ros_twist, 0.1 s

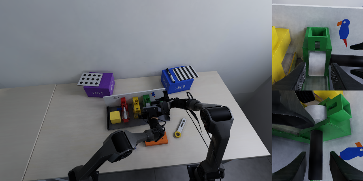R 433 -133 75, 47 69 -55, 71 8 70, 34. L 393 -70 81, 94 8 -33, 10 -100 2, 38. Camera -77 17 874, 62 -1 -79, -6 -100 -3

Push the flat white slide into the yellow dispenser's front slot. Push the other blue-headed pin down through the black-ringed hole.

right_twist: {linear: {x: -0.023, y: -0.034, z: 0.023}, angular: {x: 0.00, y: 0.00, z: 0.00}}
right_gripper: {position: 0.035}
left_twist: {linear: {x: -0.047, y: -0.004, z: 0.014}, angular: {x: 0.00, y: 0.00, z: 0.00}}
left_gripper: {position: 0.038}
